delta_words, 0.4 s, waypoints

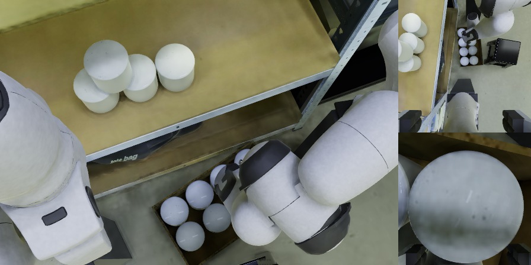R 189 1322 202, -9 99 -11, 70 -2 -71, 78. L -158 503 89, -2 100 2, 47 2 -88, 78. Camera 1409, 0 95 30, 100 0 0

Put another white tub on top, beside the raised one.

R right 7 down 1 away 7 tipnear 1 close 1 L right 0 close 1
